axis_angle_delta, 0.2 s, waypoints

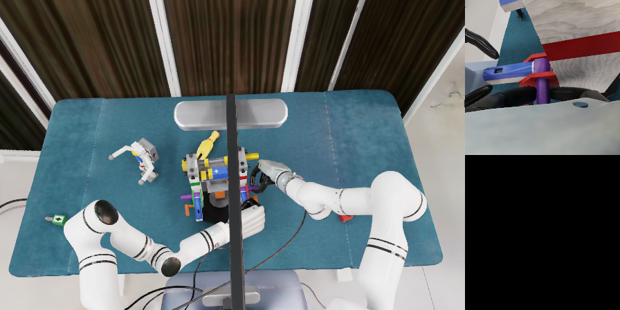R 439 -85 162, -23 70 -67, 96 7 -26, 14, tips -8 101 114, -25 114 146, -24 69 86, -40 74 74, -55 78 62. L 369 -58 171, 71 2 -70, 3 -100 0, 38, tips -12 91 125, 3 126 151, 10 72 83, 28 75 80, 45 79 71. Camera -43 0 1238, 49 -2 -87, -6 -100 -1

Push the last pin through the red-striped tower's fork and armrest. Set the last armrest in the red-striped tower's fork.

right position: 0.0 0.0 0.1; rotation: 0.14 -0.37 0.92 0.1; gripper: 4.2; thumb: -0.2 -0.4 0.8; index: 0.0 0.9 0.2
left position: -1.9 0.0 1.9; rotation: -0.68 0.67 -0.28 0.3; gripper: 4.6; index: 0.0 0.0 0.0
